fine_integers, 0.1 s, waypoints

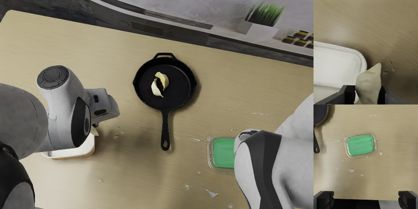R 326 -211 300, -2 1 -100, 1 -100 -1, 78. L 385 271 114, 2 -7 -100, 48 -88 7, 24. Camera 97 3 946, 43 9 -90, 21 -98 0
32615,-21092,30009,-31328,-158,363,7777,38477,27102,11409,29755,7600,99,2356

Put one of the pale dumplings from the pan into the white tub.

32615,-21092,30009,-31328,-158,363,7800,35246,30416,11518,30143,4929,253,2150
